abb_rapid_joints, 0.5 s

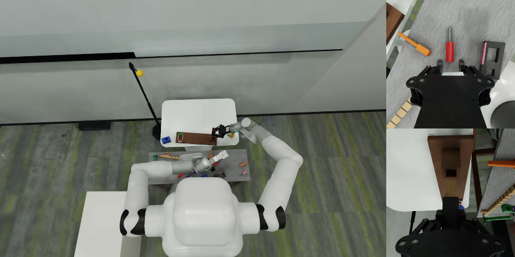R joints 66 35 -102 -54 -131 8 -46, 497 -130 151, 10 70 -71, -99 14 0, 24. L joints -46 12 96 -83 -70 47 27, 297 -98 77, 19 -29 -94, -88 -47 -4, 29. Camera 37 14 1368, 38 0 -93, -4 -100 -2
T_ROB_R: MoveAbsJ [66.3,35.4,-101.7,-53.7,-130.7,7.7,-46.1], vmax, fine, tool0;
T_ROB_R: g_MoveTo 23.8;
T_ROB_L: MoveAbsJ [-45.6,11.6,96.2,-83.4,-69.6,46.5,27.2], vmax, fine, tool0;
T_ROB_L: g_MoveTo 28.9;

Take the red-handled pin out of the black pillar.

T_ROB_R: MoveAbsJ [67.1,34.0,-105.0,-52.2,-129.0,9.2,-45.8], vmax, fine, tool0;
T_ROB_R: g_MoveTo 0.0;
T_ROB_L: MoveAbsJ [-46.7,11.4,97.5,-83.4,-71.1,45.6,27.7], vmax, fine, tool0;
T_ROB_L: g_MoveTo 29.4;
